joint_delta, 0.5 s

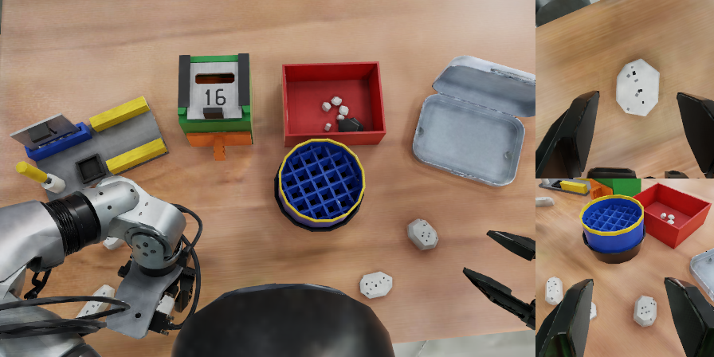R joints 45 -49 -44 -23 53 3 69, 147 -237 157, 59 70 -40, 73 -67 -9, 49. L joints -93 63 -110 -10 10 -58 -67, 116 170 30, -45 20 -87, 37 93 2, 57. Camera 113 16 689, 25 -1 -97, -4 -100 0

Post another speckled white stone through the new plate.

R500500500500500500500501 L518494507509528505516501
